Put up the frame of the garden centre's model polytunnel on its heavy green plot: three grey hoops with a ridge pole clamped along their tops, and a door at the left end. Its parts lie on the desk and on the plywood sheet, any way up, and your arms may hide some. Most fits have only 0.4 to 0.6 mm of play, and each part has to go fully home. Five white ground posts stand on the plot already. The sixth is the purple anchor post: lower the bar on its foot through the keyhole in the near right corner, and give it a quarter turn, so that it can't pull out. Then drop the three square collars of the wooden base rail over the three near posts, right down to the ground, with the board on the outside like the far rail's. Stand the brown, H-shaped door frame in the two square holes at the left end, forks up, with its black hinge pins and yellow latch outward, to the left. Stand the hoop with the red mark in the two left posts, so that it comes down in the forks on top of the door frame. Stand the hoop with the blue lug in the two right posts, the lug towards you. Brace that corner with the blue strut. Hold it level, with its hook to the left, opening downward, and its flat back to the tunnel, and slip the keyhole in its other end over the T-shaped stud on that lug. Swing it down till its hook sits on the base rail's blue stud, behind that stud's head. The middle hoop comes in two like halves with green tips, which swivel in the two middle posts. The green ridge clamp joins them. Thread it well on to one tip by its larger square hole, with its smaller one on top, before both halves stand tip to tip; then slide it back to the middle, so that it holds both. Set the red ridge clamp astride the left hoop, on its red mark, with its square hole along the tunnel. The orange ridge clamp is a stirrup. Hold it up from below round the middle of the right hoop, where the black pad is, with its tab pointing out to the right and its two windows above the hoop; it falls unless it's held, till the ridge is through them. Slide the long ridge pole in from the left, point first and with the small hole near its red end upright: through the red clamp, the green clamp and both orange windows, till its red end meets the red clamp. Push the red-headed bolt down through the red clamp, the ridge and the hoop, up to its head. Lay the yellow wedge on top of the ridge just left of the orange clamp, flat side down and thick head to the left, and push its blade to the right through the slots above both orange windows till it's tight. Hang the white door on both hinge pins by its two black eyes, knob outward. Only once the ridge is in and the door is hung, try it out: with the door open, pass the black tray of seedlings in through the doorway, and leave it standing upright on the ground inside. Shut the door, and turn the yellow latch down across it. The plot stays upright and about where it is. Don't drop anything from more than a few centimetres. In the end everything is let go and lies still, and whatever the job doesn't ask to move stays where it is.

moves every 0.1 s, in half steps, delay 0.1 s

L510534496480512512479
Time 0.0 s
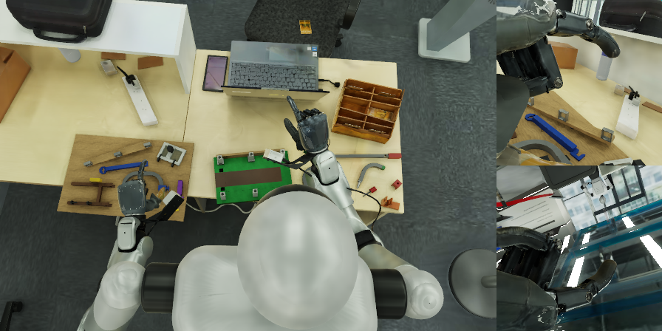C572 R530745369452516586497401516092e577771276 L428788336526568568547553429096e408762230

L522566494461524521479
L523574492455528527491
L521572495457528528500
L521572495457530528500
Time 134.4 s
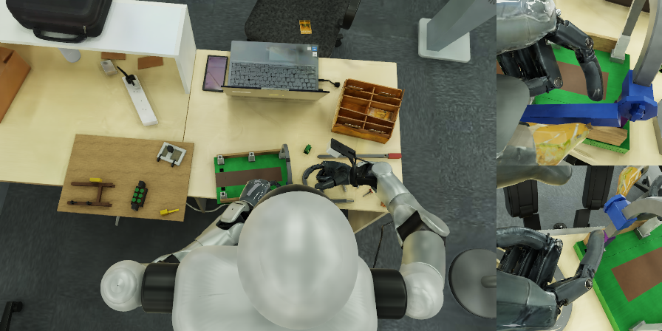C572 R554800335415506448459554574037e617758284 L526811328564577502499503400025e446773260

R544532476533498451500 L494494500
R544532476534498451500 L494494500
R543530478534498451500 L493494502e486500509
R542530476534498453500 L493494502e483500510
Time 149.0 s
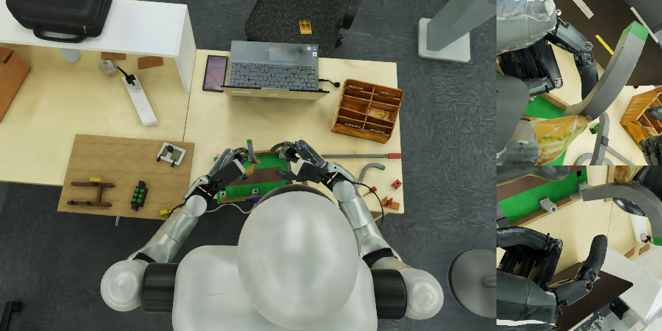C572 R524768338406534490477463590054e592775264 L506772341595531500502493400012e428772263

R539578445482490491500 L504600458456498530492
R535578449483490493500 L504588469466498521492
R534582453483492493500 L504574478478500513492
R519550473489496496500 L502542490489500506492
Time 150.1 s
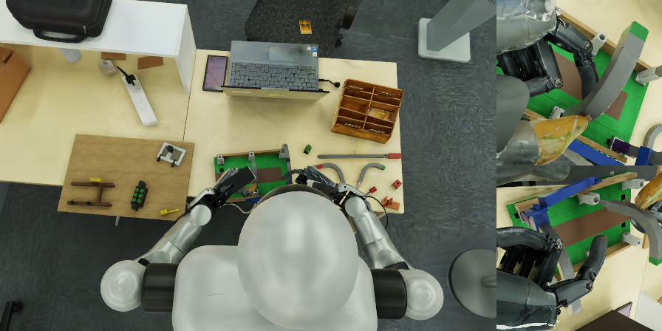C572 R533787325410537477467479592054e601775255 L507795334587547489507465407012e429773259

L504504495
hold
hold
hold
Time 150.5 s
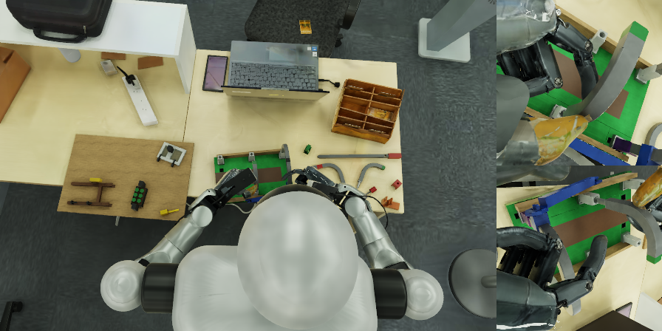C572 R533788325410537477467479592054e601775255 L507796333587548489507466406012e429773259

hold
L500502500
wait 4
L500502500
L500506500
L500508500
L500508500
L500508500
L500510500
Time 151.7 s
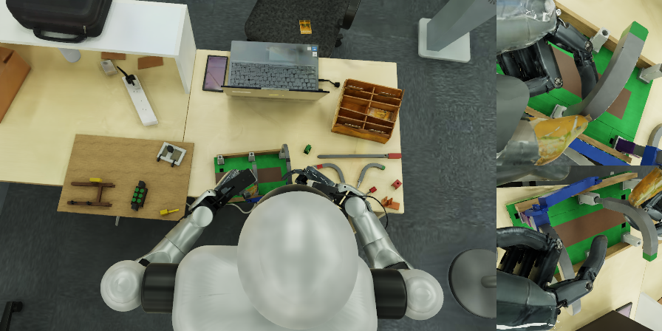C572 R533788325410537477467479592055e601775255 L507797333587548489507465406012e429773258

L500510500
L500512500
L500512500
L500508500
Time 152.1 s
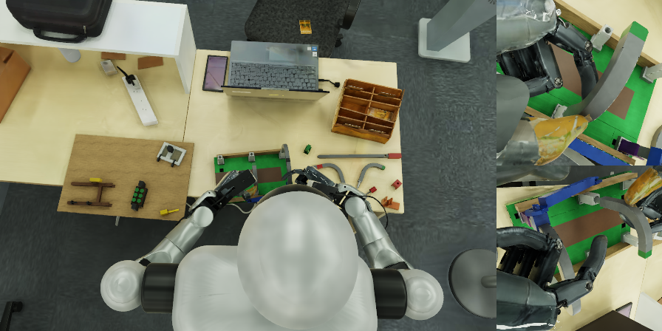C572 R533788325410537477467479592055e601775255 L507799333587548489507466406012e430773258

L500508500
L500512500
L500512500
L500510500
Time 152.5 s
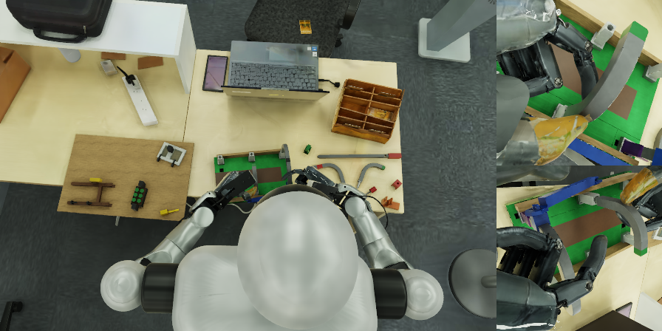C572 R533788325410537477467479592055e601775255 L507801333587548489507466406012e430773259

L503510499
L502510501
L500508500
L500506500
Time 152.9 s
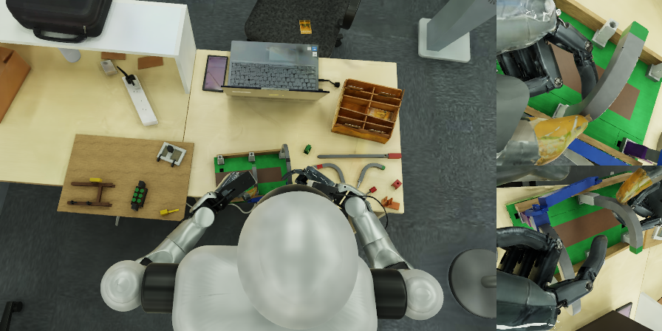C572 R533788325410537477467479592055e601775255 L507803333587548489507466406012e430773259

L500504500
L500500500
hold
hold
